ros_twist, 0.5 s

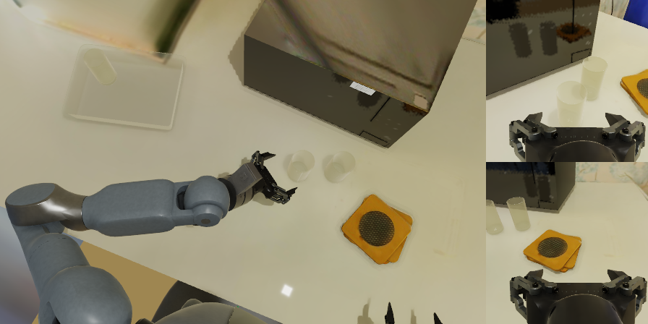R 290 -339 147, 77 21 -61, 25 -97 -1, 103. L 457 65 131, 64 -39 -67, -51 -86 0, 102. Camera 171 44 1119, 25 13 -96, 46 -89 0

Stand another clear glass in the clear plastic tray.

right_twist: {linear: {x: 0.000, y: 0.000, z: 0.000}, angular: {x: 0.00, y: 0.00, z: 0.00}}
right_gripper: {position: 0.103}
left_twist: {linear: {x: 0.095, y: -0.058, z: -0.081}, angular: {x: 0.01, y: 0.00, z: -0.01}}
left_gripper: {position: 0.091}
